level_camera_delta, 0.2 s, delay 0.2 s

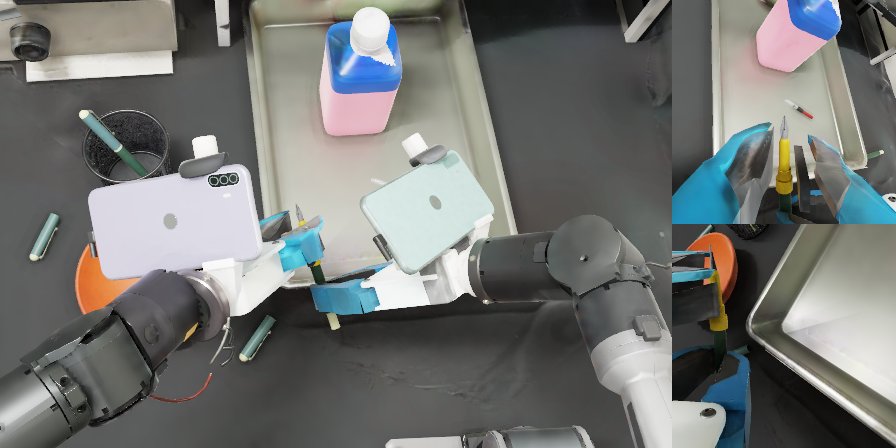R 64 763 214, -62 76 17, 70 44 56, 9. L 32 725 270, 43 64 64, 84 -55 -2, 6. Camera 866, 9 93 36, 100 -9 0

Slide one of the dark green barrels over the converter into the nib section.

R499497505502502501491 L502499503497502499494
